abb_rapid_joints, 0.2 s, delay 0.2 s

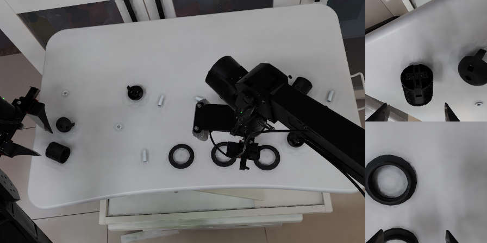R joints 46 121 113 -70 -1 -37, 320 10 49, 7 10 -99, 99 -13 6, 55. L joints 30 113 105 -88 12 -35, 306 434 64, -12 -32 -94, 93 -37 1, 53. Camera 0 11 849, 40 14 -90, 5 -99 -13
T_ROB_R: MoveAbsJ [46.0,120.5,112.7,-70.0,-0.8,-37.0], vmax, fine, tool0;
T_ROB_R: g_MoveTo 54.8;
T_ROB_L: MoveAbsJ [30.0,113.1,104.9,-88.0,12.1,-34.7], vmax, fine, tool0;
T_ROB_L: g_MoveTo 52.9;

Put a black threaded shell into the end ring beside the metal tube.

T_ROB_R: MoveAbsJ [40.6,123.7,120.3,-76.4,3.9,-60.4], vmax, fine, tool0;
T_ROB_R: g_MoveTo 55.4;
T_ROB_L: g_MoveTo 52.1;
